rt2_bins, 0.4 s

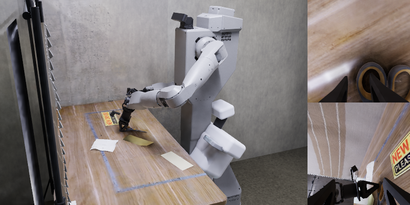R 435 -273 142, 91 41 0, 9 -19 -98, 64. L 545 -13 21, 28 -13 -95, -44 -90 0, 29. Camera 957 1766 874, -32 -88 -34, -94 34 0

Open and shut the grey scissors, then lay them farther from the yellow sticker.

0 128 128 128 128 128 128 70 127 128 125 128 128 128 171
